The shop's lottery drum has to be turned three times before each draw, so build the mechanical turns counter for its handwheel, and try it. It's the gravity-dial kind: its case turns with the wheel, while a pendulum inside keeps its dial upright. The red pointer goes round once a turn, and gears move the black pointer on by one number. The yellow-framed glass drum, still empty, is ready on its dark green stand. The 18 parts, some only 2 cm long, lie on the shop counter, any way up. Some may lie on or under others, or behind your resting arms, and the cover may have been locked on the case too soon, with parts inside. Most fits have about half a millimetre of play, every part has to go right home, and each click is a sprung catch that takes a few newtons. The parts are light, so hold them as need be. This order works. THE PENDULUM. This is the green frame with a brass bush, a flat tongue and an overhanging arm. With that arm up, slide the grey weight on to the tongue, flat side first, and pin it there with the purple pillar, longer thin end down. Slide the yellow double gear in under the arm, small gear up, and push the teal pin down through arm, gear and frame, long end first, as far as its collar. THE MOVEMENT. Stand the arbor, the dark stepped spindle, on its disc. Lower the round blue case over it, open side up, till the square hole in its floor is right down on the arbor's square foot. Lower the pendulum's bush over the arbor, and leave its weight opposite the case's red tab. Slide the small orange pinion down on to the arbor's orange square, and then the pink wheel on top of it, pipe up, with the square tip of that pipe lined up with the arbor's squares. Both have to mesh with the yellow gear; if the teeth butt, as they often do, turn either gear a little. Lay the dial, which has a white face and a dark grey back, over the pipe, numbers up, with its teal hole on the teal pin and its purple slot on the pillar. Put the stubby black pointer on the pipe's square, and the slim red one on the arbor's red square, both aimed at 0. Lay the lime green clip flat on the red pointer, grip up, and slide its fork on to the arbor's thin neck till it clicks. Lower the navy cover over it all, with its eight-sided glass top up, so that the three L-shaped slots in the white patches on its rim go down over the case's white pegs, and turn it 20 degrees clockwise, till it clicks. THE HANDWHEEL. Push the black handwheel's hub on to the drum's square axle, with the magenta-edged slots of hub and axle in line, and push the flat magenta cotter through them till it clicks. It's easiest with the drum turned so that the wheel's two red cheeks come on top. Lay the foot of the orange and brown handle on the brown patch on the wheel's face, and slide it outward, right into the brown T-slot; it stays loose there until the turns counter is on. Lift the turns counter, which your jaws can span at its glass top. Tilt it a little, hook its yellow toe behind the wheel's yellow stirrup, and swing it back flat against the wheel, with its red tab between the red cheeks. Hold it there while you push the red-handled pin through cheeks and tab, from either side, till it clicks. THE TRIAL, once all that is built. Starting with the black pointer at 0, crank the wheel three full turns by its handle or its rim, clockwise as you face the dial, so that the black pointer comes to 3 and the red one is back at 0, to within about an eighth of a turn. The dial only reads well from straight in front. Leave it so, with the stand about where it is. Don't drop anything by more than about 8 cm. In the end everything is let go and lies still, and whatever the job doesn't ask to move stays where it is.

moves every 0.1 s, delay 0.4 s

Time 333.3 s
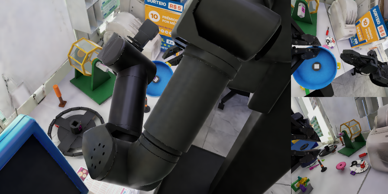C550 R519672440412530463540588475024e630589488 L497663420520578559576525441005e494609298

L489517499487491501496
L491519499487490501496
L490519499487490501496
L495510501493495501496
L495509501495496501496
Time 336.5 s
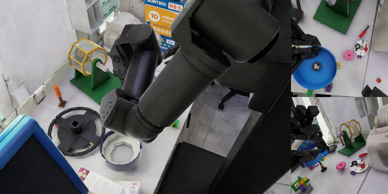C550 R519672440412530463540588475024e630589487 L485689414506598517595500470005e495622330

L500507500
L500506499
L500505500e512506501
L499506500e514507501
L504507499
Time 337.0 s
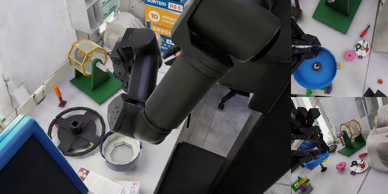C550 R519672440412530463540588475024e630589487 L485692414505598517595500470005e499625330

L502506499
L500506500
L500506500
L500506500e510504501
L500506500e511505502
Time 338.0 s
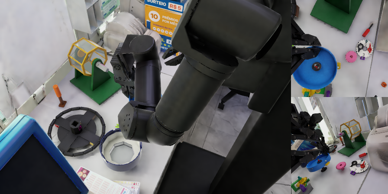C550 R519672440412530463540588475024e630589487 L485698414505598517595500470005e507628331

L500506500
L500505500
L500505500
L500506500
L500506500
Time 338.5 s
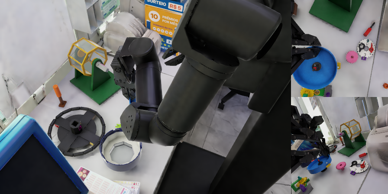C550 R519672440412530463540588475024e630589487 L485700414506598517595500470005e508629331

L500503500
hold
hold
hold
hold
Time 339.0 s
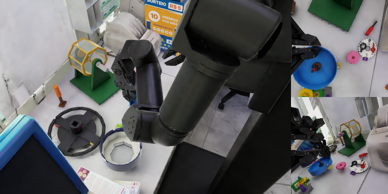C550 R519672440412530463540588475024e630589487 L485703414506598516595500470005e509629331

L500500501
L500503501
L500505501
L501507500
L501507500
L501505499
L500505499
L500506500
L501504500
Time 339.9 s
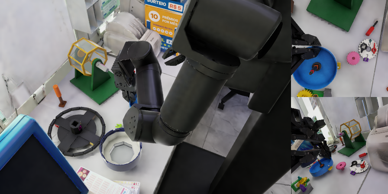C550 R519672440412530463540588475024e630589487 L485705414505598517595500470005e510629331

L501504500
L500506500e496499500
L500505499e495498500
L498504498
L499506499
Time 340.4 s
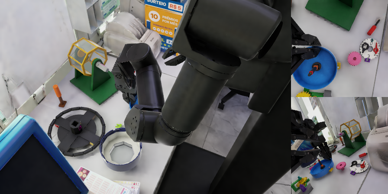C550 R519672440412530463540588475024e630589487 L485708414505598517595500470005e511630332

L500505499
L501502500
hold
L500500500
hold
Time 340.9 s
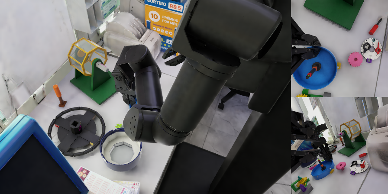C550 R519672440412530463540588475024e630589487 L485710414505598517595500470005e510629332

hold
hold
L500500500500500500514
L500500500500500500514
L500500500500500500511
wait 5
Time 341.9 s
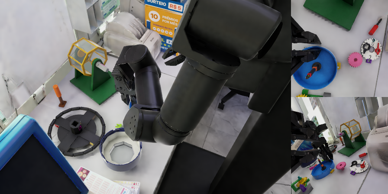C550 R519672440412530463540588475024e630589487 L484710414505598517595500470017e510629332

hold
L499487498
L499474495
L499469495500503501500
L501470494500506501500
L506475492500512501500
L510480491499516501500
L513483490498518500500
L513483491499519500500
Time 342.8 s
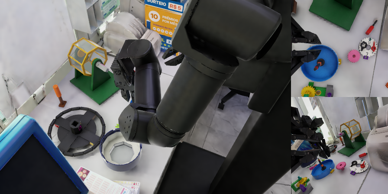C550 R519672440412530463540588475024e630589487 L485702413506599516595499469017e507628330

L513484490499518501500
L514486489499518500500
L515488490499518500500
L513489490499518500500
L515491490499518499500e483486493
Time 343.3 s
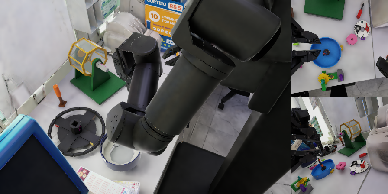C550 R519672440412530463540588475024e630589487 L493691408511599511581497441017e498623322

L514492490499518499500e482485494
L511493491500518499500
L513494491500518499500
L514497490500518499500
L515498490500518498500
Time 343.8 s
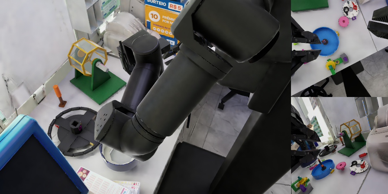C550 R519672440412530463540588475024e630589487 L502686403517598505557495418017e492618318

L514500490500517497500e488488497
L514501491501517497500e487488499
L512503491501518498500
L513505490501518498500
L513507490501517497512
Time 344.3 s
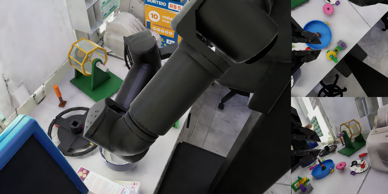C550 R519672440412530463540588475024e630589487 L511684399521598499526493404017e487613315

L514508490500517496512
L514510490501517497509
L515511492502517496500
L515513491501517496500
L513512492501515497500
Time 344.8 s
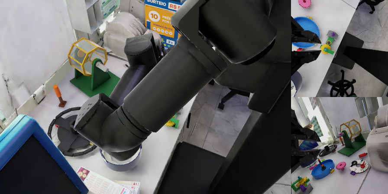C550 R519672440412530463540588475024e630589487 L519686395526596494496495400020e484610315

L509508495501510498500
L505508497501505499500
L504509498500504499500
L505509497500503499500
L505508499500503499500
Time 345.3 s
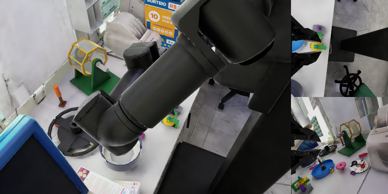C550 R519672440412530463540588475024e630589487 L527692389530595487464498407029e482610319

L505507498
L505506498500502499500
L505506498501502499500
L504507498501502499500
L503504498
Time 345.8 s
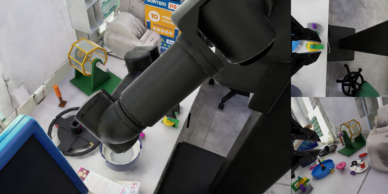C550 R519672440412530463540588475024e630589487 L529696388530594485459499409029e483611320

L501501499
hold
hold
hold
L502503499
